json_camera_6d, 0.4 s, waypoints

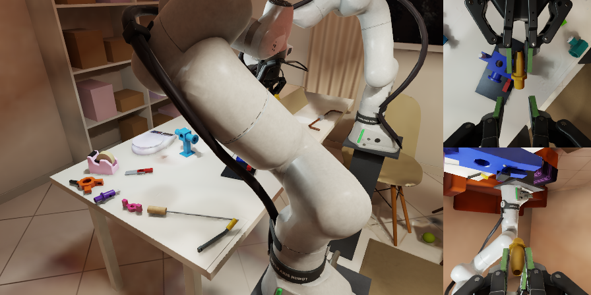R 150 -165 1104, 7 76 -65, 99 3 15, 19. L 151 -173 1032, -4 66 75, 99 -7 10, 31. Camera 642, -1 -88 -48
{"right": {"position": [0.150, -0.165, 1.104], "rotation": [-0.138, 0.652, 0.746, 0.988, 0.034, 0.153], "gripper": 0.019}, "left": {"position": [0.151, -0.173, 1.032], "rotation": [-0.118, -0.746, 0.655, 0.992, -0.065, 0.105], "gripper": 0.031}}

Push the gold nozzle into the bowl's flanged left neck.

{"right": {"position": [0.147, -0.163, 1.105], "rotation": [-0.140, 0.650, 0.747, 0.987, 0.035, 0.155], "gripper": 0.000}, "left": {"position": [0.152, -0.172, 1.031], "rotation": [-0.113, -0.747, 0.655, 0.993, -0.061, 0.102], "gripper": 0.032}}
